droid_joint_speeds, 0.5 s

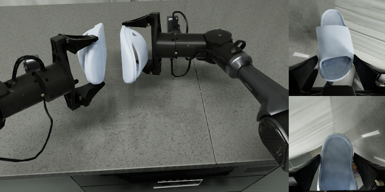R joints 15 120 -99 89 57 15, 467 40 142, 28 94 -19, -49 -3 -87, 92. L joints -4 76 -57 -84 46 -17, 355 108 211, 63 -73 -26, 39 1 92, 96. Camera 9 24 636, 52 -3 -85, -5 -100 0

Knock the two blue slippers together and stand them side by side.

[0.05, 0.04, -0.06, 0.00, -0.05, 0.03, 0.25, -0.12, 0.01, -0.01, -0.02, -0.12, -0.02, 0.21]
